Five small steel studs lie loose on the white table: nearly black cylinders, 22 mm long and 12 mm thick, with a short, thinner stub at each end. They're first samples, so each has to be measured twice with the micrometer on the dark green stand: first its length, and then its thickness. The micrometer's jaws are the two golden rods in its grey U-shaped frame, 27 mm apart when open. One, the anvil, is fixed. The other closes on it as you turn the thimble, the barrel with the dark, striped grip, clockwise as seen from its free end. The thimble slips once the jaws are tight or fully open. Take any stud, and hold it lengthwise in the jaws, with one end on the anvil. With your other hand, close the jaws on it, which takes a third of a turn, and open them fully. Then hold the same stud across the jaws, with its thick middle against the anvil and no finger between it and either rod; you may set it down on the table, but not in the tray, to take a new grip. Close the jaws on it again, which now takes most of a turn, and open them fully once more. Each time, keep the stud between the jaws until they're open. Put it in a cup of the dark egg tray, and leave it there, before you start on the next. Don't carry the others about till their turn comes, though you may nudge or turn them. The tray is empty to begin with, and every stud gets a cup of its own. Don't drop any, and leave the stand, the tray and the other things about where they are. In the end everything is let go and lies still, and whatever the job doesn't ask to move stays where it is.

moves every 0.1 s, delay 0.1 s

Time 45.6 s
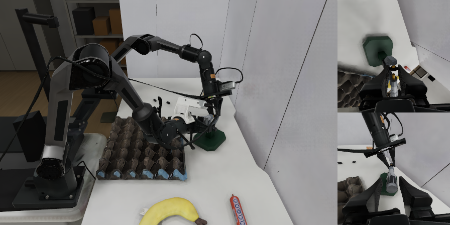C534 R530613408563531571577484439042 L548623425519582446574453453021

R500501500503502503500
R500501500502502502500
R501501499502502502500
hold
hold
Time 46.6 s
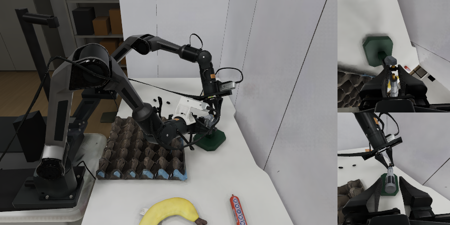C534 R531612407564531571576490436036 L548623425519582446574453453021

R499501500484492482487
R499501500467485463494
R499501501454479449494
R499501501449477444494
R500501501449477443504
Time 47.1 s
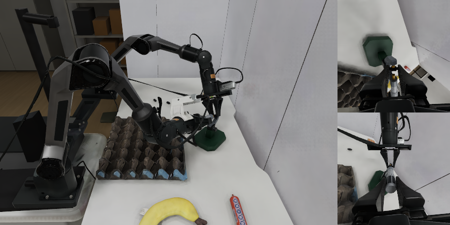C534 R530612408564530571572444459024 L548623425519582446574453453021

R500501500448477442500
R500500500448477442500
R501500500448477442500
R501499500449477443500
R501499501449477443500
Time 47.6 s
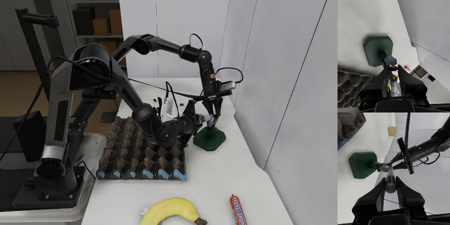C534 R530613408564531571507406534024 L548623425519582446574453453021

R501499501465484460500 L498498499
R501498501480491478500 L496496498
R501498500493496492500 L493488504501501500490
R501498500497499497500 L492479511501501499490
R501497501 L476480517511512495490
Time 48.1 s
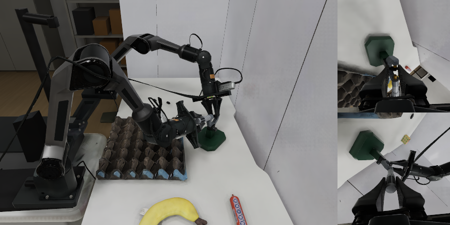C534 R530613408564531571465430562024 L547623426518583447575454453021

R501498501 L459486521520523492490
R501498500 L444500520527532492490
R502498499 L436509516529536494490
R501498500 L434516513528537497490
R501498500 L434519513527537498490
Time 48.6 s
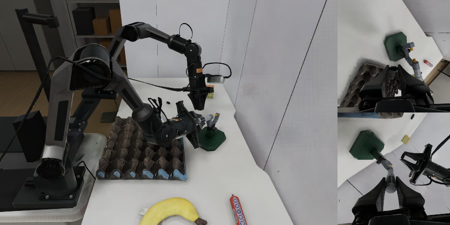C534 R530613408564531571464431563024 L530621435512594467550466420021

R501498500 L439520513524535500490
R501498499 L444521512522534501490
R501499499 L455519510518529502490
L463518508515524503490
L475513506510515502490
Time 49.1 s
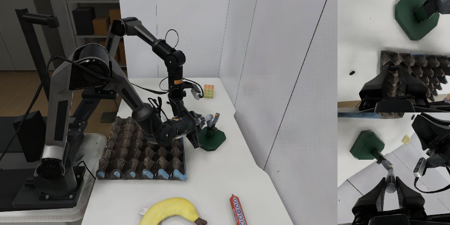C534 R530613408564531570464432563024 L508630440502600494508493401021

L483510504505508501490
L490505502502503501490
L495501500
L498498498
L499497498
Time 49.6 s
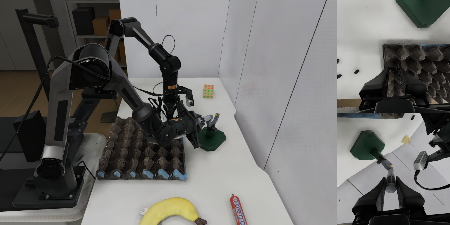C534 R530613408564531570464432563024 L503634442499600500499500400021

L498497498
L498497498
L498497498
L499498498
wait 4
L500508500
L500516499
L500524498
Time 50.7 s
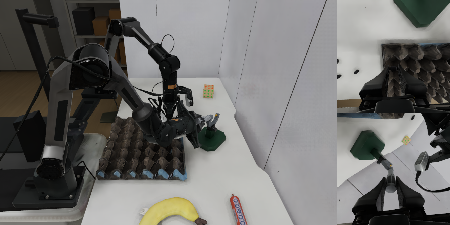C534 R530613408564531570463432563024 L502634441500600500498500400021

L500530499
L499527500
L499521500
L500513500
L500508500
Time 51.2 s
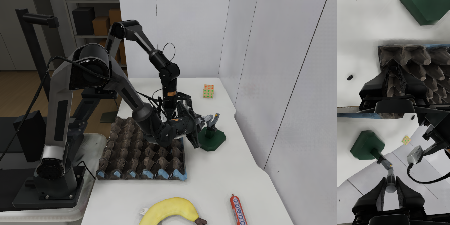C534 R530613408564531570463432563024 L502642440500600499498499400021

L499507501
L499506501
L499506501
L499506501
L499505501
L499504501
hold
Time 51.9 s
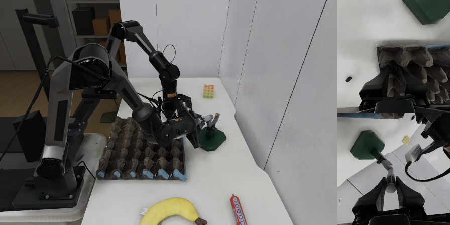C534 R530613408564531570463432563024 L502643440500600500498500400021

hold
hold
hold
L500500500500500500514
L500500500500500500506
L501498500
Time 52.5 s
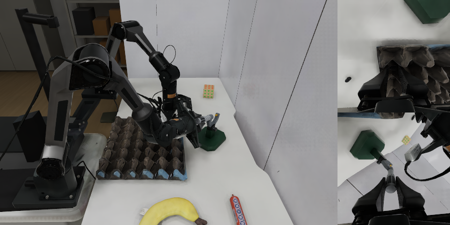C534 R530613408564531570463432563024 L502643441500600500498500400027

L501496500
L500484500
L500473500
L508464519
L514460538500499499500
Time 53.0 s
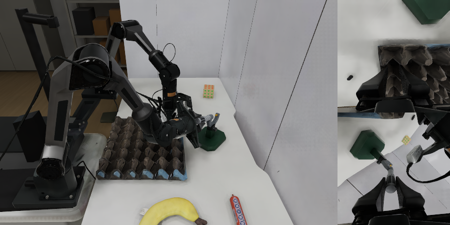C534 R530613408564531570463432563024 L502640441499600500498500400027

L521472558
L523485572
L522498576501500501500
L522504575
L520509568500500500500
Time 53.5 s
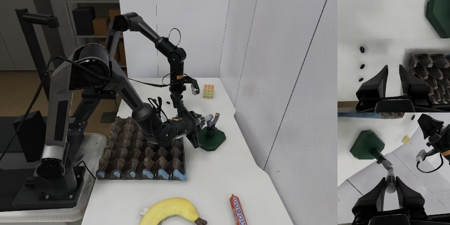C534 R530613408564531570463432563024 L511634466499600501500501400027

L520512560
L517516546
L513521535
L507520520
L504516510
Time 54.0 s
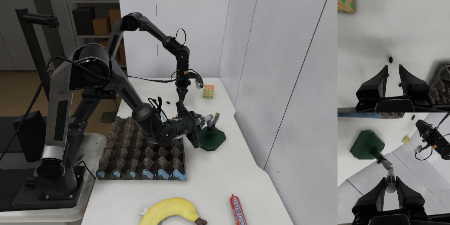C534 R530613408564531570463432563024 L518640488500600502500502400027

L502509502
L501504500
hold
hold
hold
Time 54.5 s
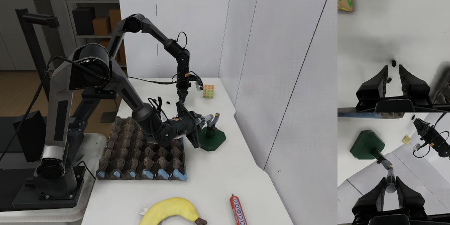C534 R530613408564531570463432563024 L519643490500600501500501400027

L499506499
L499512499
L500516499
L500517500
L500512500
L500508500
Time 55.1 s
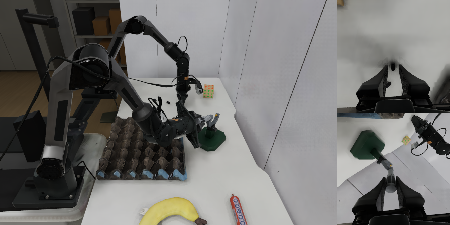C534 R530613408564531570463432563024 L519648489499600501500501400027

L501504500
hold
hold
hold
hold
L501500500500500500478
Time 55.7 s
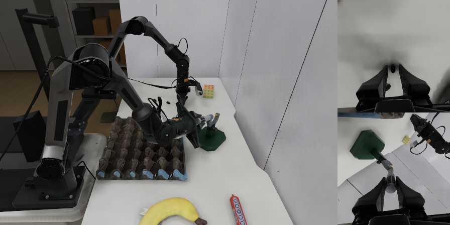C534 R530613408564531570463432563024 L519650489499600500500500400027

L501500500500500500478
L501499500500500500490
L501499500500500500494
L501490499499499499494
L501481498499499499494
L506464486493490498490
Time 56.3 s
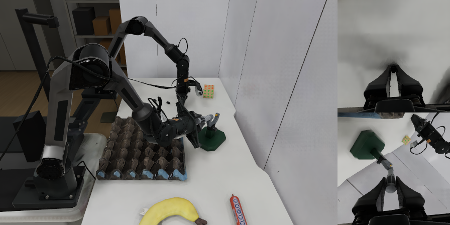C534 R530613408564531570463432563024 L519649489499600500500500400011

L512450474488482496490
L518445459483474496490
L521447449480471497490
L522452439479472499490
L522456435479473501490
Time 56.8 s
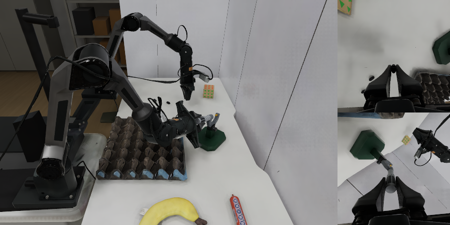C534 R530613408564531570463432563024 L526633477507598483527481406011

L523461433478473502490
L522467432478474504490
L522474431478475506490
L523477431479476507490
L521483436481480508490
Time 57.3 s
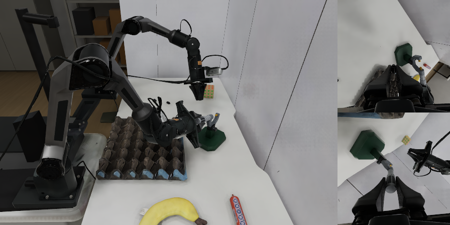C534 R530613408564531570463432563024 L537619450516590459559458431011

L519487441482482508490
L514495451488489506490
L511500459493494504490
L507503471497498502490
L503504480
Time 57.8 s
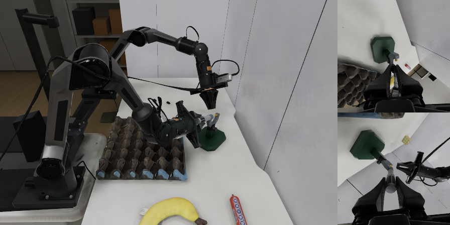C534 R530613408564531570463432563024 L545618429519582447574452452011

L499502490
L498499495
L498497498
L498496498
L497497498
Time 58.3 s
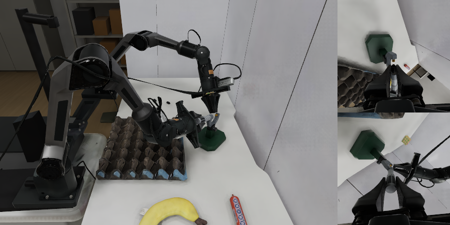C534 R530613408564531570463432563024 L546619426519582446574452453011

L497498498
L497498498
L498497498
L499497499
L500497500
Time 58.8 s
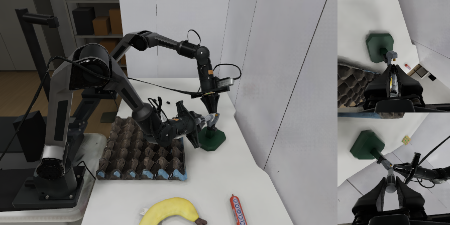C534 R530613408564531570463432563024 L545619426518583446574453452011

L501497500
L501497500
L501498500
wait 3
L501504497
L502509495500499499490
L503511493
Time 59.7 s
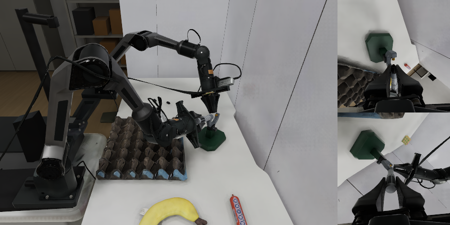C534 R530613408564531570463432563024 L545619425518582446574453452011

L504514493
L503515495
L503512497
L503509499
L503509500
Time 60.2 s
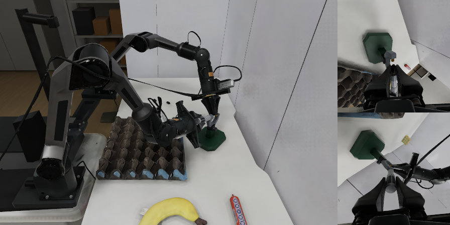C534 R530613408564531570463432563024 L546620424519582446574452452011

R500500500516507518500 L504509501
R500499500532514536500 L505510502
R500500501545519550500 L504510502
R500500501549521554500 L503509502
R500500500550522555500 L503507502
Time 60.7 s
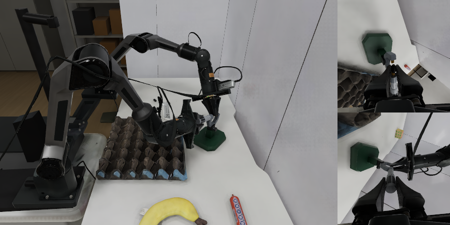C534 R530613408564531571502408539024 L546621424519582446574452452011

R500501500550522556500 L503507502
R500501500551522557500 L502507501
R500501500551522557500 L502505501
R500502500551522557500 L502503501
R500502500550522556500 L502501501
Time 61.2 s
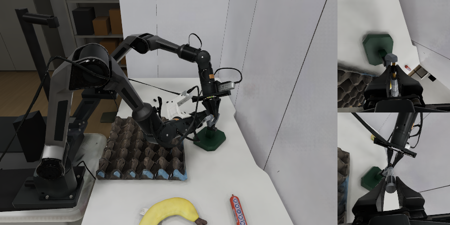C534 R530612408563531571569436466024 L546623424518583447574453452011

R499503500550522556500
R499503501550522557500
R499503500535515539500
R499503500519508521500
R499503500506503507500
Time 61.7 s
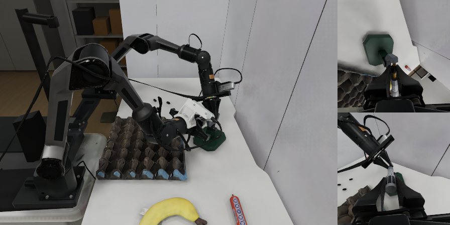C534 R531612407564531571568521430024 L546623424518583447574453452011

R498503500502501503500
R498503500
R499503500
R499503500
R499503500
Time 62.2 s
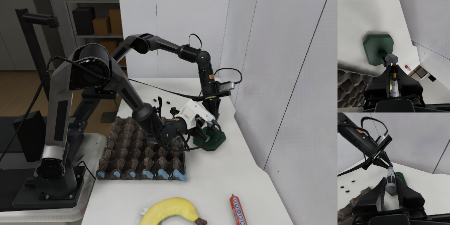C534 R531612407564531571566525429024 L546623424518583447574453452011

R499503500
R499503500
R499502500
R499502500
R499502500
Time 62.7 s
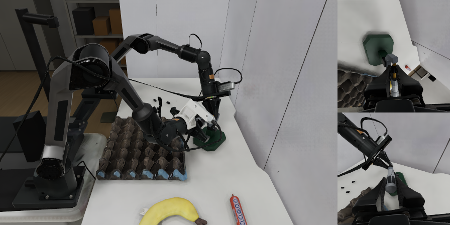C534 R531612407564530571566526429024 L546623424518583447574453452011

R499502500
R499502500
R499502500
R499502500
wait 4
R499501500484493482500
R499501500468486464500
R499501500455480450500
R500501500450478445500
R500501499449478444500 L497503502
R500501499449478444500 L497503501
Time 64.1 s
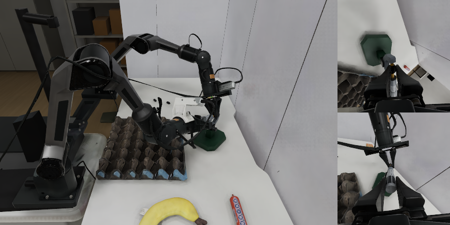C534 R530612408564530571576459449024 L547622423520582446574451453011

R501501499449478444500 L497503501
R501501499449478444500 L497502501
R501500499449477443500 L497502502
R501500499449477443500 L497502502
R501500500449477443500 L497502501
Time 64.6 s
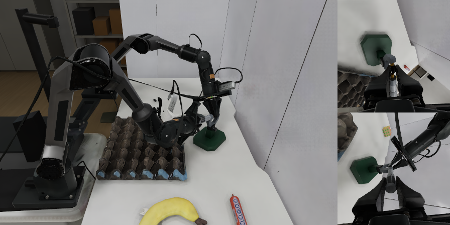C534 R530613408564530571523405520024 L547622423520582446574451453011

R501499500449477443500 L497502501
R501498500465484461500 L496500500
R501498500481491479500 L495498500
R501498500493497492500 L493491506
R501498500496498496500 L493482513501499501490
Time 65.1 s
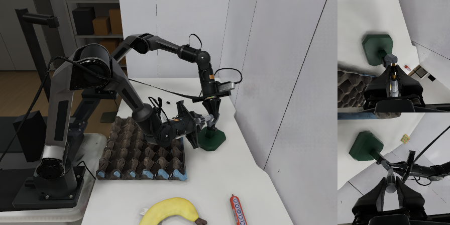C534 R530613408564530571466429561024 L546623424519583447574453453011

R501498500497499497500 L488487530509496505490
R502498500 L484497545516494509490
R501498500 L480516556522491513490
R502498500 L479529560524490514490
R502498499 L480536556522490513490
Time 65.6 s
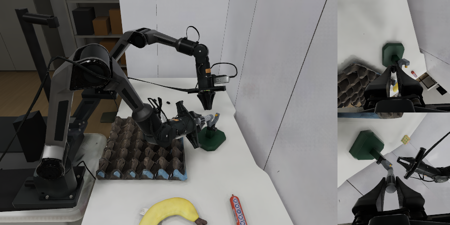C534 R530613408564530571464431562024 L541623440513592464580469449011

R502498500 L482537551521491511490
R501498500 L485535543518492508490
R501498500 L487535537517493507490
R501498499 L489535529514494506490
R501499500 L490535523511495506490
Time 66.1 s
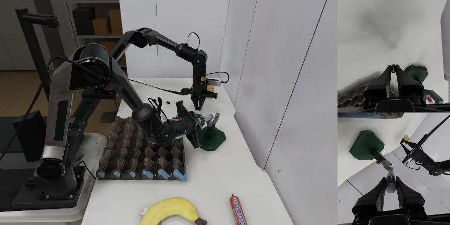C534 R530613408564531571463431563024 L536637459504600492588493453011

L493531515507496504490
L496527509503497501490
L499520503
L500515500
L500509498
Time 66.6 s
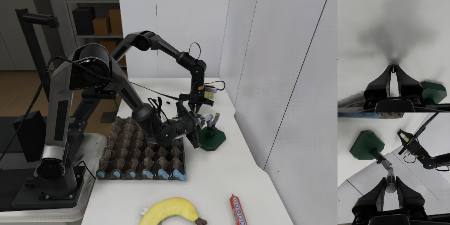C534 R530613408564531571463432563024 L533648465500600501590500456011

L500505498
L499503498
L499503498
L499503498
L499503498
L499503498
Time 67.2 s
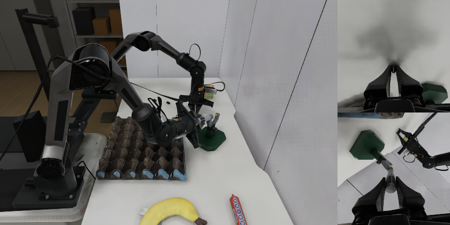C534 R530613408564531571463432563024 L533649465501600500590500456011

L499502499
hold
hold
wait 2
L500500499500502501524
L500500499500504501524
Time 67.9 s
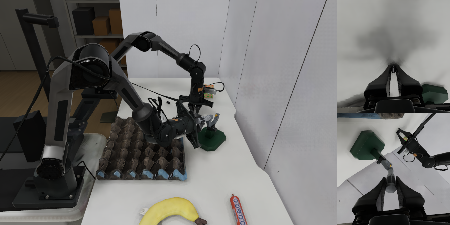C534 R530613408564531571463432563024 L533650465500600500590500457014

L500499499500522500518
L501499499500539500500
L501498499500558500500
L501498500500568501500
L501498500499574501500
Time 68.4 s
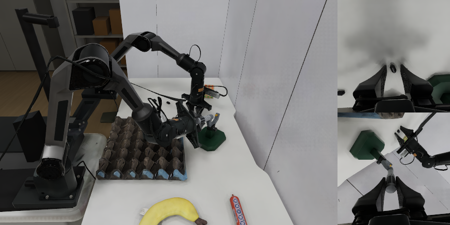C534 R530613408564531571463432563024 L533650465500600500563500422034

L501498500499575501500
L500499501499568501500
L500498501500561501500
L501498501499543501500
L501498501499528501500
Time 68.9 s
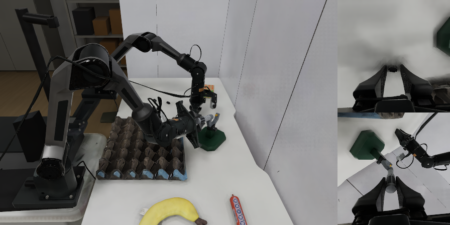C534 R530613408564531571463432563024 L534650465499600500473499404034

L501498501499513501500
L500498502499505501500
L500498502
L500498501
L500498501
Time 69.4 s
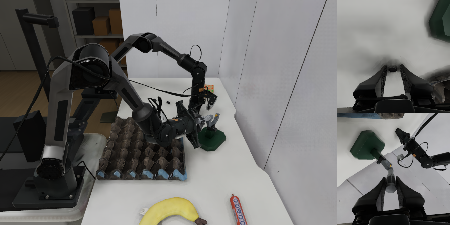C534 R530613408564531571463432563024 L534650465498600500457499410034

L500498501
L501499501
hold
hold
hold
hold
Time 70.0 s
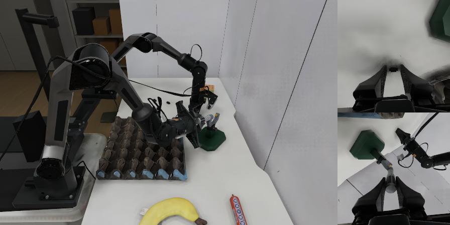C534 R530613408564531571463432563024 L534649465497600499457498410034

L500500500500500499476
L500500500500501499476
L500500500500500500486
L499500500500500500490
L499490500500499500490
